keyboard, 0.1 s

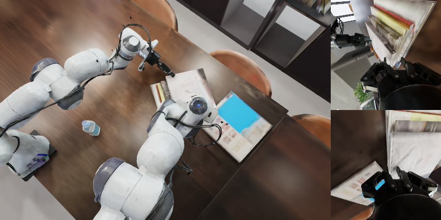R 164 1111 362, 12 96 25, -23 -22 95, 34. L 37 1132 575, 75 40 -52, -13 86 49, 56. Camera 1198, 0 95 31, 100 0 0

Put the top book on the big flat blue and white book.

R> a1 r2 w4 i1 x1 L> x1
